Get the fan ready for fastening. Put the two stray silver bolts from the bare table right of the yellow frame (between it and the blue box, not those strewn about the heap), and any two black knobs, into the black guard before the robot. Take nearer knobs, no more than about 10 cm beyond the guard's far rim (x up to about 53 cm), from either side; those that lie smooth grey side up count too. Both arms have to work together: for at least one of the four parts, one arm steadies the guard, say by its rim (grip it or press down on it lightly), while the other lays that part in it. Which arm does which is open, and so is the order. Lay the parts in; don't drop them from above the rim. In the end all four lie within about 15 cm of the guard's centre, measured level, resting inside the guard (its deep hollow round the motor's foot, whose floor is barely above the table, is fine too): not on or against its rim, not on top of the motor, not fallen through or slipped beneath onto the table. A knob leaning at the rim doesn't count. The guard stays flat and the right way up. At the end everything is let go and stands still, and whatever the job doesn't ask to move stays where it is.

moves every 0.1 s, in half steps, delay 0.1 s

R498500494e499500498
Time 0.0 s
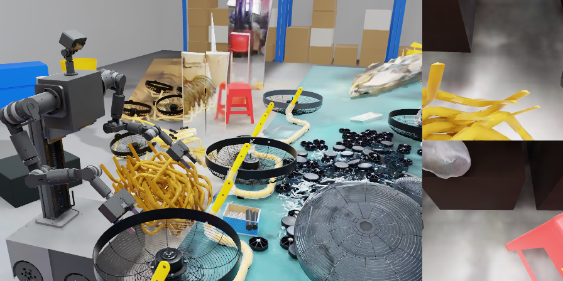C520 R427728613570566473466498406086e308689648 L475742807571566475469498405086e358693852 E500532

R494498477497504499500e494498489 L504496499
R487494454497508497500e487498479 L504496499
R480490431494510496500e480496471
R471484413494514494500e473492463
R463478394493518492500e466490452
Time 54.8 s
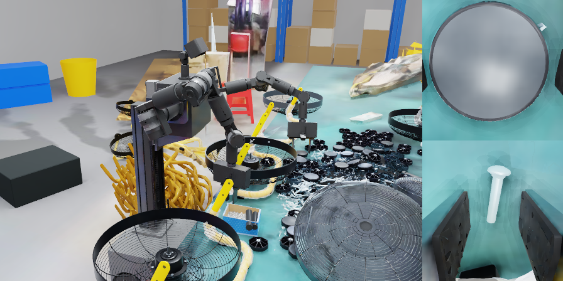C520 R524708632500600502416499555028e496571612 L628706766497596473400499507079e575611821 E500560

R500506500 L499508498
R500506500 L501510497
R500506500 L501510497
L499506498
R500502500500500500471 L500502500498500501460
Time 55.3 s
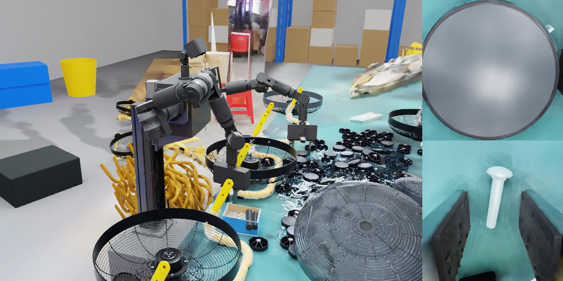C520 R524710632500600502416499555028e497573612 L628708765497596473400499507079e576613820 E500560

R500500500500500500471 L500500500498500501460
R499500498500500500493 L500500500500500500460
R500500500500500500495 L500500500500500500460
L500500500500500500460
hold
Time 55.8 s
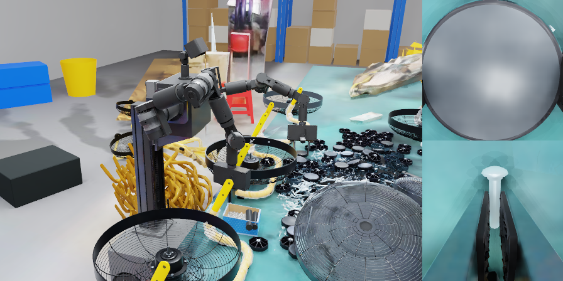C520 R524710632500600502417499555005e497572612 L628709765497596472400499507066e575613820 E500560

R499488498 L501490502
R499478498 L500478506
R500472500 L501472508
R500472500 L501472508
R500472500 L501472508
R500472500 L502472508
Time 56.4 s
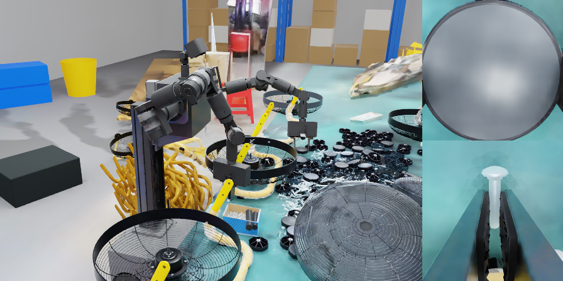C520 R524704631500600501417500555005e494569612 L628703766497596472400499507066e575609822 E500560

R500474500 L502476506
R500486500 L501486504
R502496499 L501496502
hold
hold
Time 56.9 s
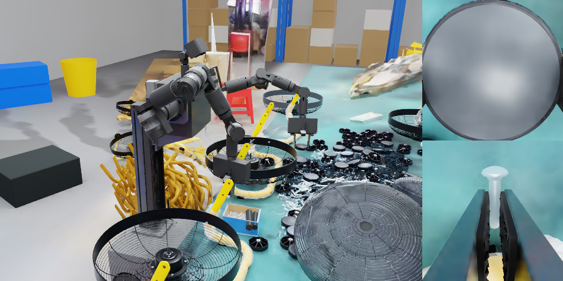C520 R524700631500600501417500555005e491566612 L628699768497596472400499507066e575607823 E500560

hold
R498492501 L495490497503500501490
R496482501 L492478494
R496480501 L491474492504500501490
R497480503499500498496 L489474493
R497482503 L489476493503502501490
R496482501499500498495 L489480491505502503490
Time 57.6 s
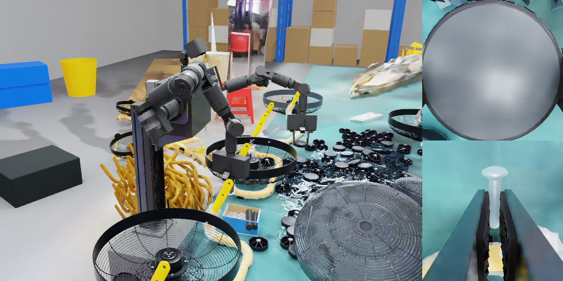C520 R523696632501600501416500555005e488563612 L626694766496597475400498507066e574603822 E500560

R494482502499502496496 L486480488508500504490
R493482504 L484480489508500504490
R495482504 L482482489507502502490
R494484502499500496496 L484482489505502503490
R492484502 L484482489505500503490
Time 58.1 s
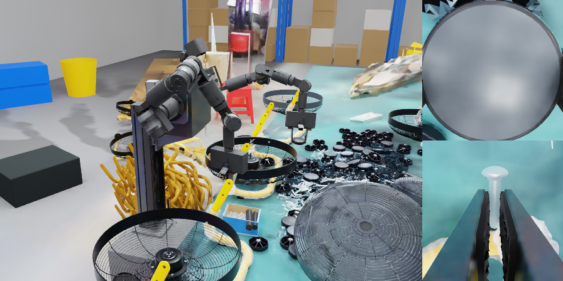C520 R522691633503600500417502555005e484559613 L622689764493598481400495508066e573599817 E500560

R493482504499502496496 L481484487508500504490
R494482506 L481484487508502504490
R493482504497500497496 L481484487507500502490
R493484504 L484484489507500502490
R494484506499500496496 L481484487507502502490
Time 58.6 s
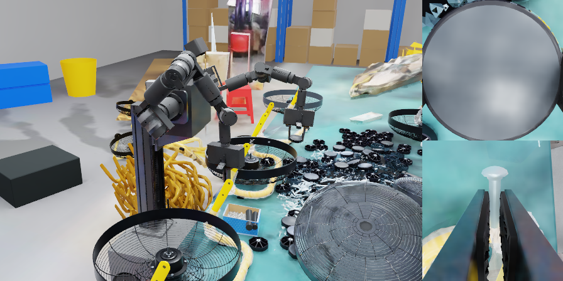C520 R520687635506600499417505556005e479555615 L617684760490599487401491507066e572596812 E500560

R492484507 L481486487507500502490
R492484507499502496496 L481486487508500504490
R494484506498502494496 L480486485508502504490
R494484506 L480486485505502503490
R494484508499500496496 L479486488505500503490
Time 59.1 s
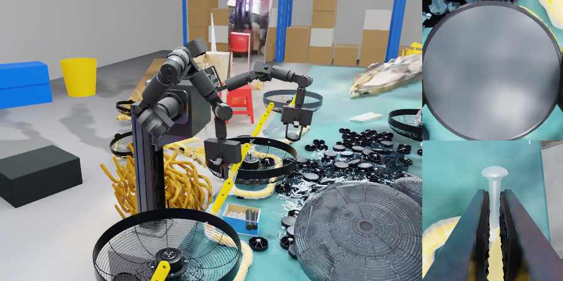C520 R518683637509600498418509557005e474552618 L612681757488599493401488508066e571595805 E500560

R495484510 L481484487507500502490
R495484510499502496496 L480486485507500502490
R495484510 L480486485507500502490
R494484508499500496496 L481486487
R495486510499500496496 L481488487504502501490
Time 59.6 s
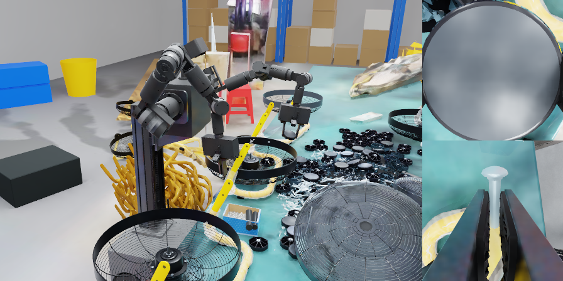C520 R516678639512599497419512557005e469548621 L606676753486599499401486507066e568593799 E500560

R495486512499502496496 L479488486506502500490
R498486513 L479488486507500502490
R498486513499500496496 L480486485
R497486511 L481488487504500501490
R498486513499502496496 L479488488
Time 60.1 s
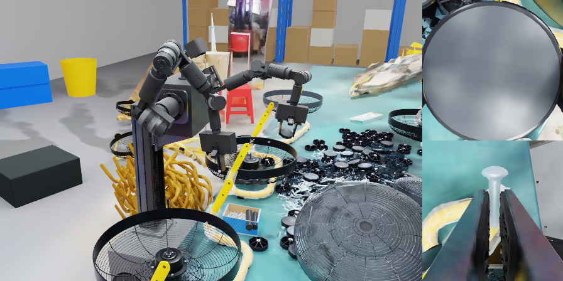C520 R515675642515599496420515558005e465546624 L602674750485599504401485506066e566591795 E500560

R501488515 L477490487504502501490
R501488515 L479490486506502500490e486490477
R501488516499500498496 L479490486
R502488514499502496496e485492526 L479490486504500501490
R502490514 L477494487
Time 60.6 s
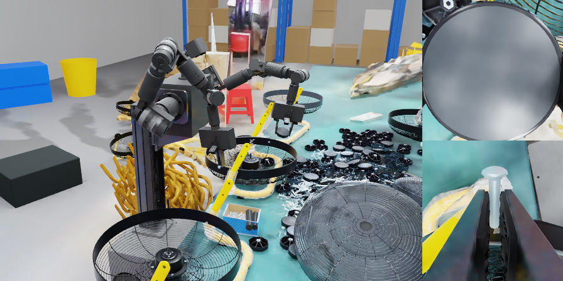C520 R515672646517598495421517559005e463545628 L596671747485598508402484507066e563588791 E500560

R505490515 L475496487504500499490
R506490517 L477494487
R506490517499500498496 L477494487502500499490
R505492515 L477496488504500499490
R505492515 L477500488
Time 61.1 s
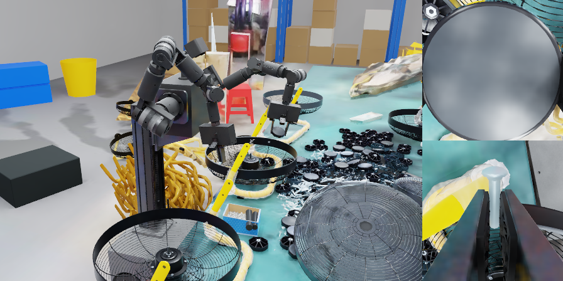C520 R516669650518598495421518559005e461544633 L589669744485598511401484506065e561586789 E500560

R506494517499502498496e494496527 L475502487501502497490
R507494516e493498530 L475504487
R509492516 L475502489501500497490
R507492516 L476502491
R507496516 L478506490501502497490
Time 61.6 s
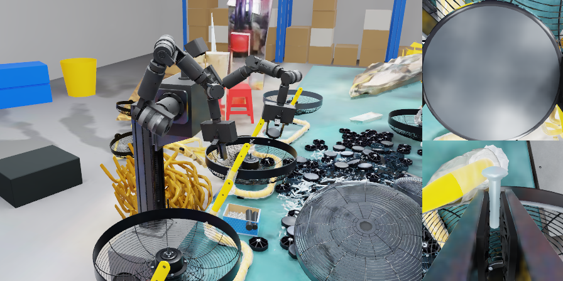C520 R517667654519598494422519560005e460543638 L583670741486598513401485506065e558583787 E500560

R507496516 L476508491501502496490
R507496516 L476510491
R507496516500502500496 L476510491
R509496516e500500525 L476508491499500498490
R509496516e500502525 L479510492499500496490
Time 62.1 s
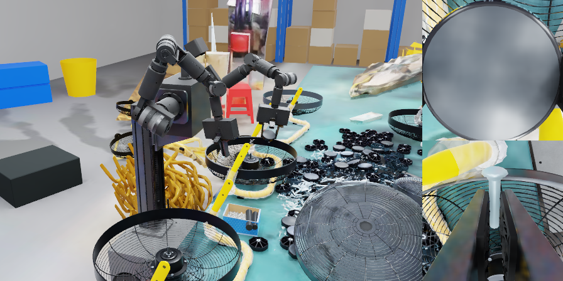C520 R519666659519598494422519560005e461543641 L576672738489598513401488506065e556580787 E500560

R510496518 L479512492
R510498518501502502496 L477514493501500496490
R509498516 L477514493
R507498516 L479512494499500496490
R507500516 L480514496
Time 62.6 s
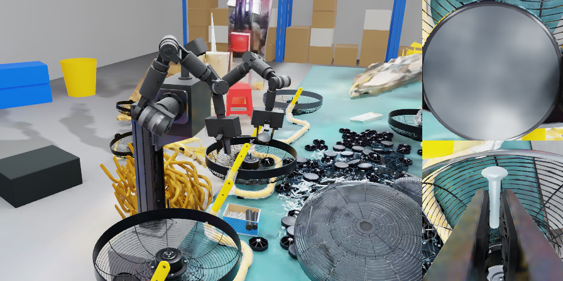C520 R522665664519598494423518561005e463544646 L570676736492599513401491506065e554577786 E500560

R509500516501500502496 L479516494499502496490
R510500518 L479518494
R510500518501502504496 L479518494
R509502516 L480516496499500498490
R509504516501500504496e510506518 L482518495499500496490
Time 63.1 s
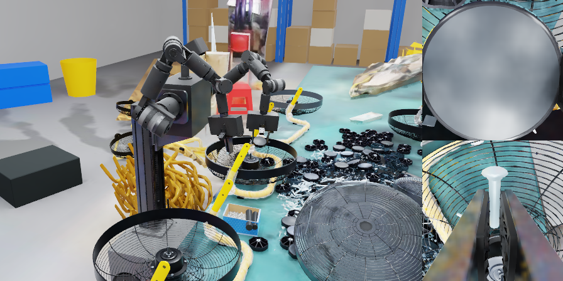C520 R525665668517598494423516562005e466545648 L565680735494599512400493507065e552576785 E500560

R509504516e512508517 L484520495
R509504516501502504496 L482520495499500496490
R509504516502502506496 L482520495e481488487
R509504516 L484518495e478488484
R509506514501502504496 L484520497499500498490
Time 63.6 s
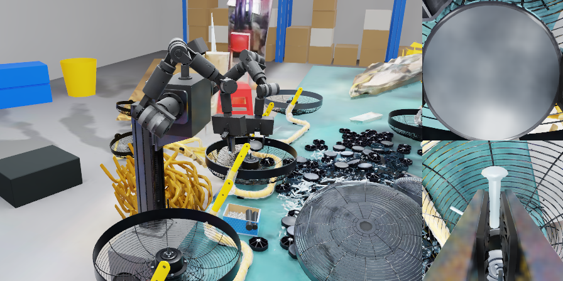C520 R527666672513599496423513562005e470547651 L560686734497599511400496507065e550575783 E500560

R506510513502502506496 L487522498497500497490
R506510513502500508496 L489522497
R506508511502500506496 L491518497
R506508511502502506496 L491516499
R505506509 L491516499499500498490e482494485
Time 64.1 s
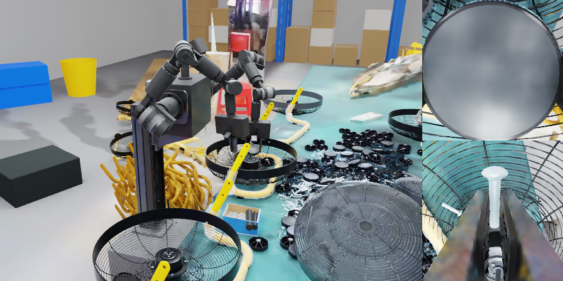C520 R529668675508600497423508564005e475550652 L556691733498600510400498507065e548575780 E500560

R504506507 L493512498e480492483
R504506505501500504496 L496510499
R503508503 L498512501
R501508504501500504496 L497512499
R501506504 L497510499
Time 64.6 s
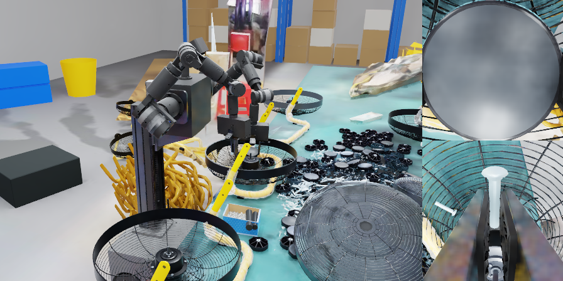C520 R530670677505600498423505564005e478551652 L555694733499600509400499507065e546575778 E500560

R501506504501500504496 L498510501
R501506504 L498510501
R501506502 L498508501e489498491
R503504501501502502496 L500506500e488496489
R503504501 L500506500
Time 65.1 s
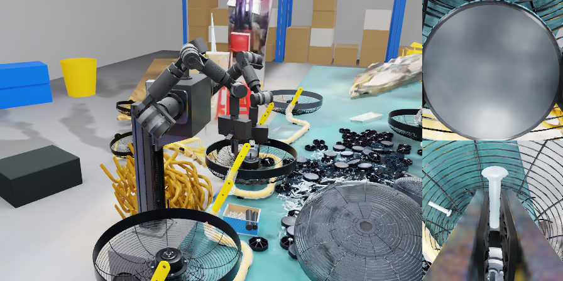C520 R530671678503600499423503564005e481553652 L555696733499600509400498507065e545576777 E500560

R501504502 L497506499499500498490
R501504502501500502496 L497506499
Re513506489 L500506500
R501504502e511506490 L500506500
R503504501501500502496 L500506500
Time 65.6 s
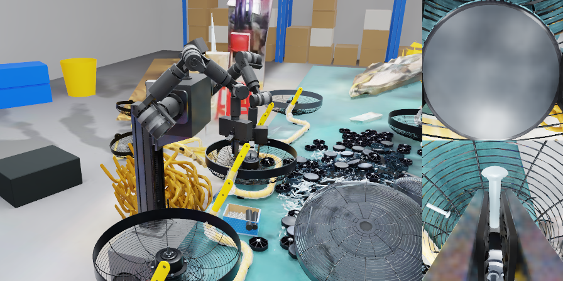C520 R531672678501600500424501564005e483554651 L554697733500600509400499507065e544576775 E500560

R501504502 L498506501
R501504502 L498506501
R503504501501500502496 L498506501
R501502502 L500506500
L500504500500500500514
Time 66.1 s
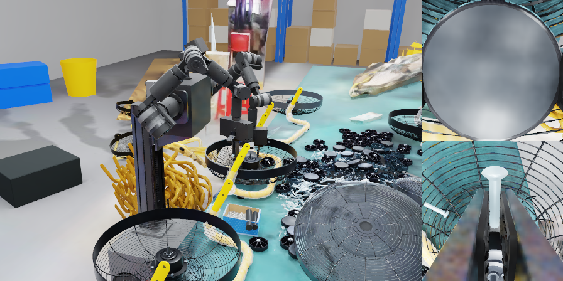C520 R531673679500600500424500565005e484555651 L554699733500600509400499507065e544576775 E500560

L500500500500500500514
L500500500500500500509
hold
hold
hold
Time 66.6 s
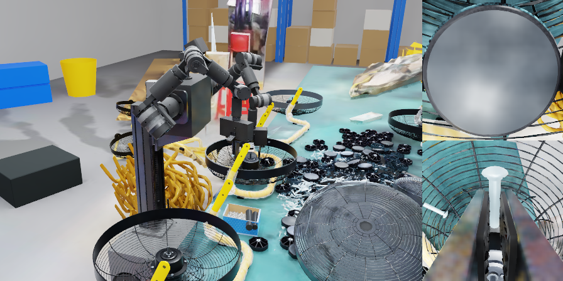C520 R531673679500600500424500565005e485555651 L554699733500600509400499507080e544576775 E500560

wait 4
L502488499
L504476499
L504472499
L504472499
L504474499499498498500
L508474499
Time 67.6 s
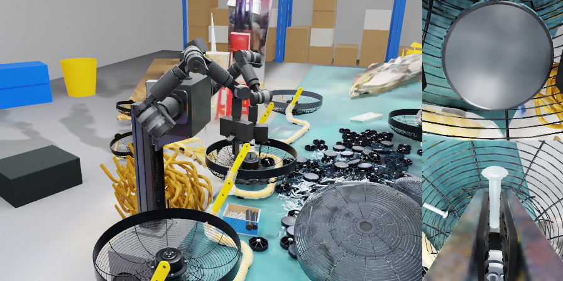C520 R531673679500600500424500565005e485555651 L555694733501600509400500507080e543574777 E500560

L510474499499496498500
L512474498
L512474498498496501500
L512478498
L516480497499496498494
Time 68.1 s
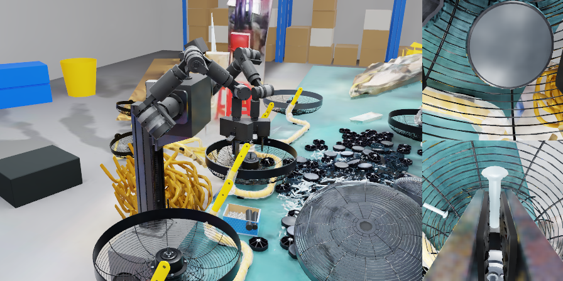C520 R531673679500600500424500565005e485555651 L558687732501600509400501503080e542571779 E500560

L518480498499494498494e492492501
L520480498497492499500
L520480498497492499500
L518482496
L520484498499494498495
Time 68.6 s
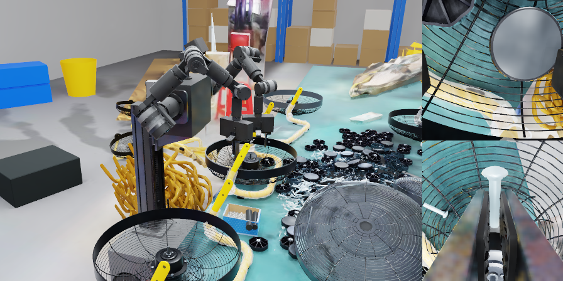C520 R531673679500600500424500565005e485555651 L562682732502600507400502498075e542569780 E500560

L522486497499492498495
L524486496497492499500
L525486498497492499500
L523488499497492499500
L524490496497492499492
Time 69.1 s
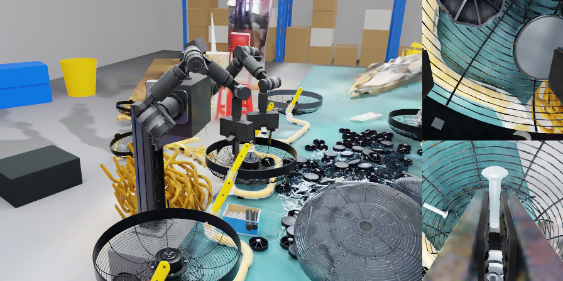C520 R531673679500600500424500565005e485555651 L569678731503600506400503492071e543569781 E500560

L526490496499492498492
L527492498499492498500
L527492498497492499500
L524492496497492499500
L522492497498490501478
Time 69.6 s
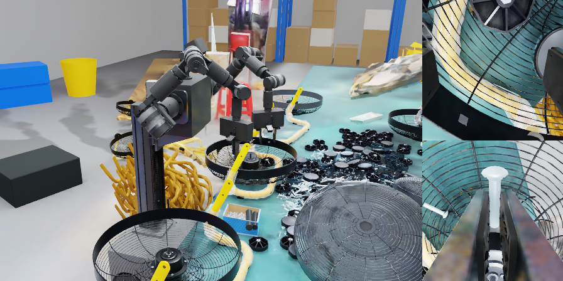C520 R531673679500600500424500565005e485555651 L575676730504600505401505484063e544570781 E500560

L525492498498488501478
L527494498498488501492e501508491
L527494498498488501500
L522494497498490501500
L525496498499490503500
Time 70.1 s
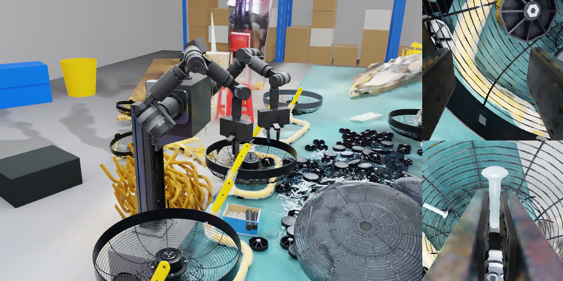C520 R531673679500600500424500565005e485555651 L582674729503600503404504474043e546572780 E500560

L527496498499488503500
L527498498498488501500
L527498498498490501500
L525498498499490503500
L522504497499490503500
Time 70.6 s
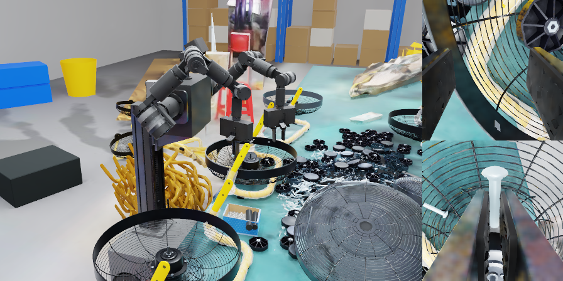C520 R531673679500600500424500565005e485555651 L589673728502600502407502465043e549577779 E500560

L520510498498492501500
L520510498500492500500
L518508498501492502500e504520486
L516508499499494503500
L514508498498494501500
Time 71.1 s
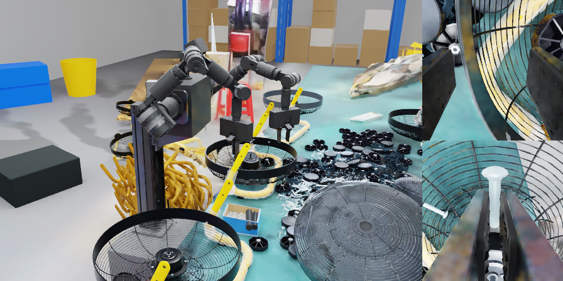C520 R531673679500600500424500565005e485555651 L595675728500600501410501457043e551582777 E500560

L510506499
L506508500
L504510501
L504510501500498500500
L504510499
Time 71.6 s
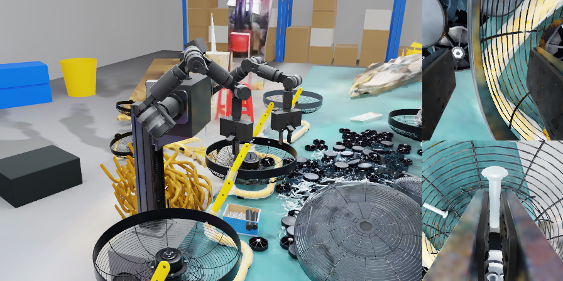C520 R531673679500600500424500565005e485555651 L597677728500600501411500455043e552585776 E500560

L502510499
L502508499
L502506499500498500500
L502506499
L502506499
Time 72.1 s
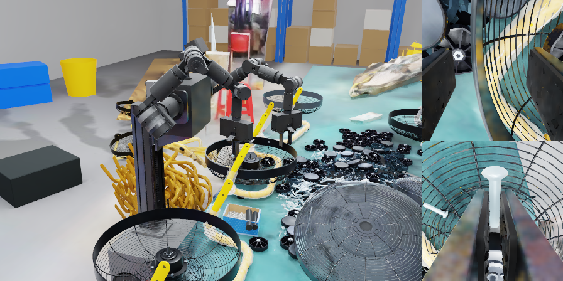C520 R531673679500600500424500565005e485555651 L598679728500600501411500454043e553586776 E500560

L502506499
L502506499
L502506499
L502506499501498502500
L502506499
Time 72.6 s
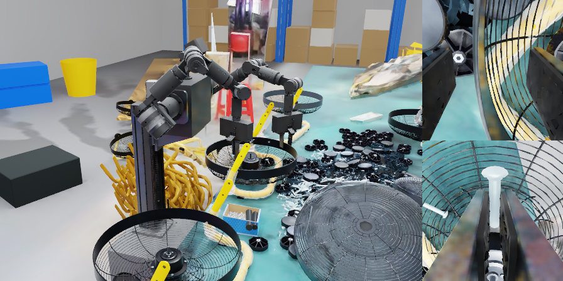C520 R531673679500600500424500565005e485555651 L598680728500600501412500453043e554587775 E500560

L500506500
L502506499
L502506499
L500504500
hold
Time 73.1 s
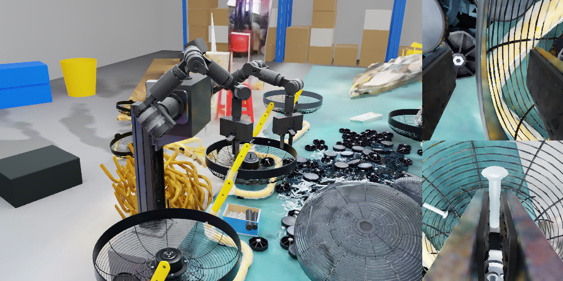C520 R531673679500600500424500565005e485555651 L599682727499600501412500453043e554589775 E500560

hold
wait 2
L500502500497498499480
L500502500497498499480
L502500499498500501476
L500500500498500501481
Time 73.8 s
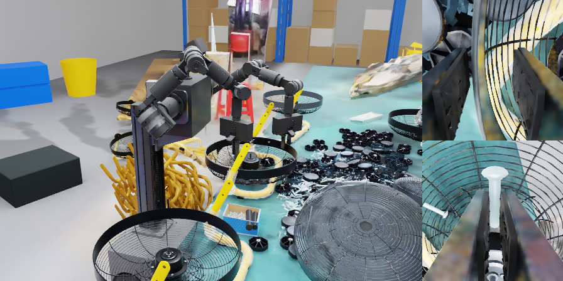C520 R531673679500600500424500565005e485555651 L598683727500600500412500453018e554588775 E500560

hold
hold
hold
hold
hold
hold
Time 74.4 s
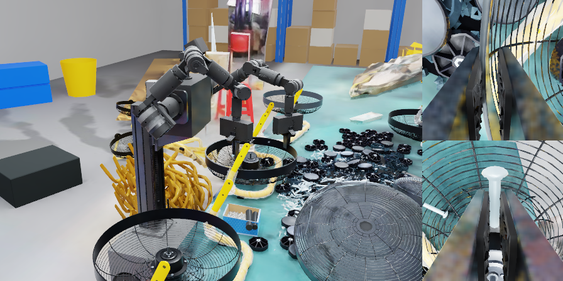C520 R531673679500600500424500565005e485555651 L599682728500600500412500453007e554588776 E500560

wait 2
R500512500
R502524499
R502530499
R500530500
R498522501
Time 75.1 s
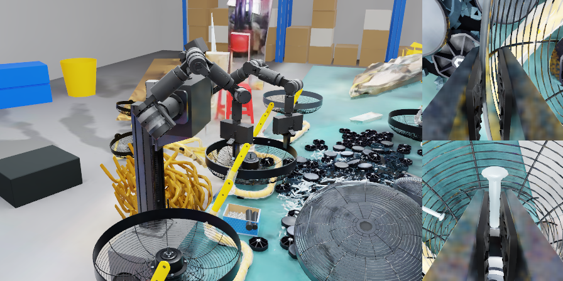C520 R532677679500600501423500564005e487557651 L599682728500600500412500453007e554588776 E500560

R498522501
R500526500
R499528498
R499528498
R500522500
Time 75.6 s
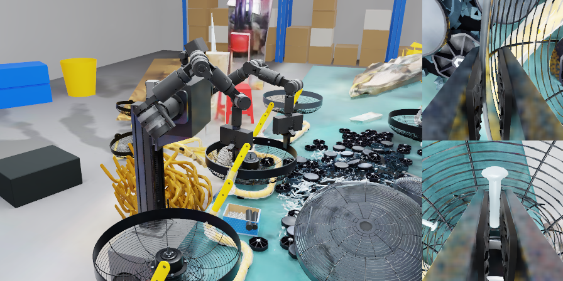C520 R531685679500600501424500564005e491560652 L599682727500600500412500453007e554588776 E500560

R500522500
R500524500
R500522500
R500520500
R500518500
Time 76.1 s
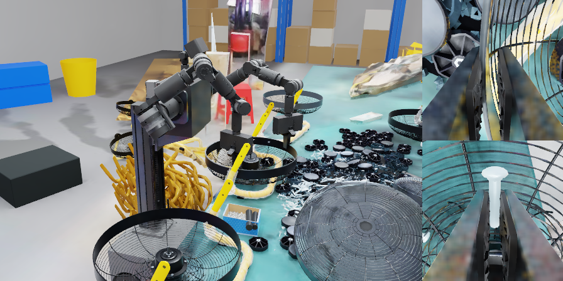C520 R531690679500600501424499565005e493563653 L599682727500600500412500453007e554588776 E500560

R498516501
R498512501
R500512500
R500512500
R499512498
